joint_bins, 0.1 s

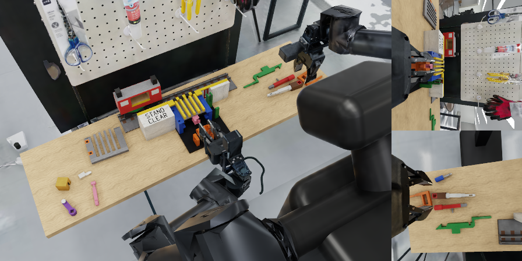R joints -65 -49 85 -65 2 17 68, 524 -405 163, 0 0 -100, 100 -4 0, 57. L joints -25 25 -81 -90 33 -17 69, 455 29 201, 100 1 -6, 1 -100 0, 23. Camera -75 335 1080, 50 -26 -83, -45 -89 0

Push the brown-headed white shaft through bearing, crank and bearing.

128 128 128 128 128 128 128 132 128 128 128 128 128 128 128 0
